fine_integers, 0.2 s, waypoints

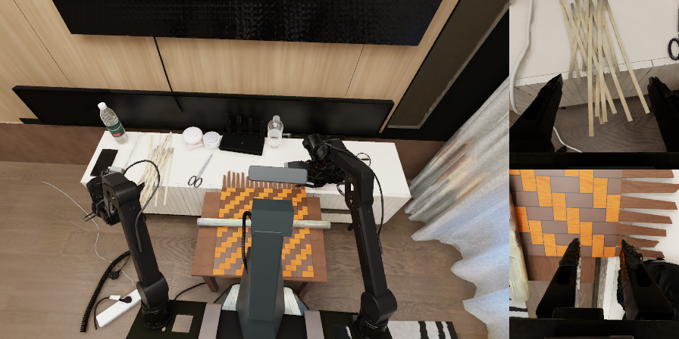R 433 -118 130, -1 38 -92, 100 5 1, 30. L 379 520 143, 85 -11 -51, -13 -99 -1, 79. Camera -147 26 1049, 56 3 -83, 6 -100 1
43334,-11788,12997,-19582,-20563,-3978,3026,37919,51991,14349,26694,-1859,15256,7916

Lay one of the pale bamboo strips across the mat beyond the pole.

43226,-11860,12813,-19609,-20551,-3925,3018,37892,52048,14305,26708,-1823,15251,7568
